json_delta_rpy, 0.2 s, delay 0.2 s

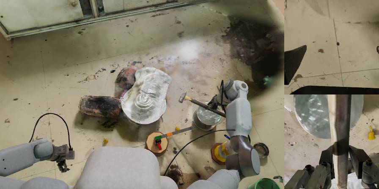R 568 -415 214, 12 23 -97, -90 44 0, 26. L 227 363 135, 4 -17 -98, -99 -17 -1, 101. Camera -7 -37 1476, 45 1 -89, 5 -100 2

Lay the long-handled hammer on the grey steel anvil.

{"right": {"position": {"x": -1.1, "y": -5.4, "z": -7.3}, "rotation": {"roll": 0.1, "pitch": 0.3, "yaw": -0.3}, "grip": 0.00}}
